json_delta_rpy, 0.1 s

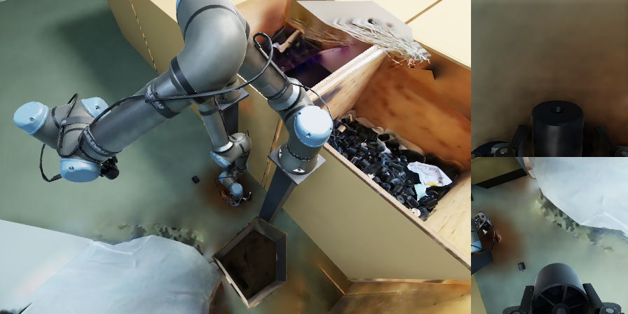R -590 162 963, 6 -6 -100, -97 23 -7, 47. L -85 13 34, 8 6 -99, -46 89 2, 64. Camera -449 -400 1674, 31 38 -87, 78 -63 0

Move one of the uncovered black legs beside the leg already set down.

{"right": {"grip": 0.08}, "left": {"position": {"x": 0.2, "y": -0.5, "z": 2.0}}}
